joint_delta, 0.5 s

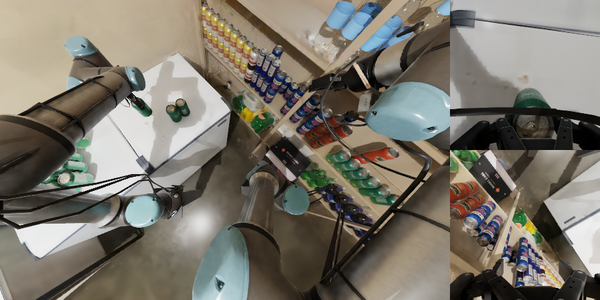R joints 45 -127 112 -95 -71 -41, 370 -359 421, 46 0 -89, 0 100 0, 88. L joints 91 -76 105 -118 -90 46, 541 443 137, 0 0 -100, 71 70 0, 63. Camera 76 2 768, 27 -5 -96, -6 -100 3

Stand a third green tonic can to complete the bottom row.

L376405642452500453460
